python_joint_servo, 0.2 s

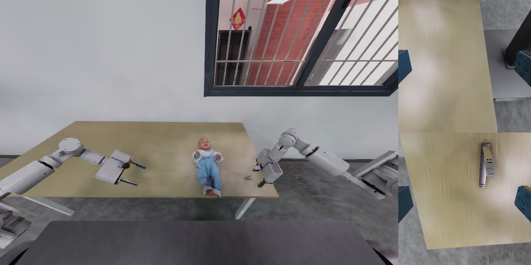R joints -37 51 38 -90 65 97 -47, 413 -358 82, 1 8 -100, 100 -7 0, 94. L joints -111 -44 117 -95 -97 77 74, 397 346 142, -3 -76 -65, -100 4 0, 94. Torso joints 227. Base. Camera 56 -1 739, 77 1 -64, 0 -100 -1
right.servo_j([-0.654, 0.888, 0.661, -1.572, 1.128, 1.699, -0.813])
right.gripper.move(0.094)
left.servo_j([-1.945, -0.770, 2.049, -1.652, -1.690, 1.352, 1.285])
left.gripper.move(0.094)
torso.move(0.227)
base.move(0.000, 0.000, 0.000)

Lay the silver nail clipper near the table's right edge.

base.move(0.009, 0.003, 0.000)
